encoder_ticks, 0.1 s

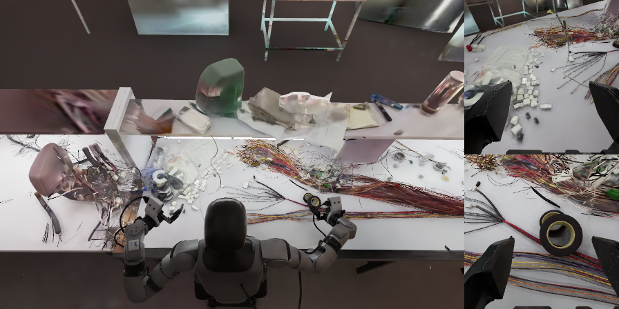R joints -3 -49 -41 26 17 31 70, 247 -392 74, 79 30 -54, 24 -95 -19, 79. L joints 31 50 82 -45 -71 55 -48, 188 217 227, 77 -56 -30, -59 -81 -1, 80. Camera -174 0 1085, 56 0 -83, 1 -100 1
2014,1490,1579,2339,2237,2395,2846,79,2405,2621,2976,1539,1244,2673,1498,80

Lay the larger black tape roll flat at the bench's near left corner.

2028,1503,1569,2359,2227,2345,2839,80,2405,2621,2976,1539,1244,2673,1498,80
